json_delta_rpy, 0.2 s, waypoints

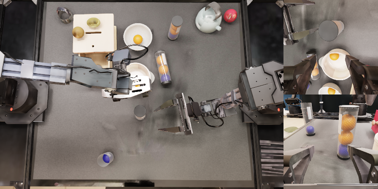R -89 -56 67, -21 97 -9, 98 21 -1, 63. L -11 28 151, 4 -26 -96, -9 96 -27, 61. Camera -155 9 943, 18 0 -98, 0 -100 0

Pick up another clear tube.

{"right": {"position": {"x": 17.0, "y": -3.1, "z": 0.4}, "rotation": {"roll": -0.5, "pitch": -0.5, "yaw": -2.1}, "grip": 1.00}, "left": {"position": {"x": -0.2, "y": 0.0, "z": -0.2}, "rotation": {"roll": 0.0, "pitch": 0.1, "yaw": 0.1}}}
